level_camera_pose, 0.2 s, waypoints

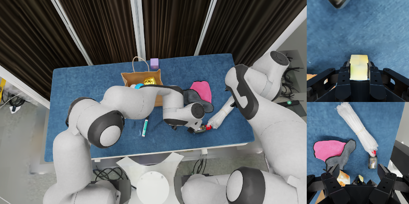R 359 905 373, -17 98 -3, 17 0 -99, 74. L 116 1140 319, -20 97 13, -54 0 -84, 27. Camera 1165, -1 93 36, 100 1 0
R590726343483598497517500401074 L529785330480597513446500416027

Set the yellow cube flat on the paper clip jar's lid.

R589728342483599497517500402074 L528781330479597513446500416000
